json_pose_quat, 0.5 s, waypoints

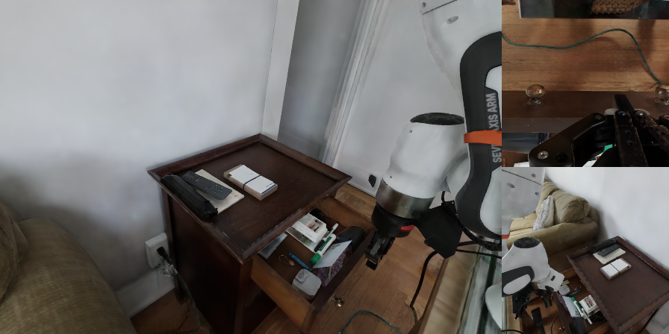R 227 -29 -1, -5 0 -100, -1 100 0, 1. Camera 190 447 450, 59 -62 -52, -69 -72 9
{"arm": {"position": [0.227, -0.029, -0.001], "rotation": [0.026, 0.004, -1.000, -0.001], "gripper": 0.001}}

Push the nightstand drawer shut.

{"arm": {"position": [0.237, -0.038, -0.062], "rotation": [0.030, 0.009, -1.000, 0.002], "gripper": 0.000}}
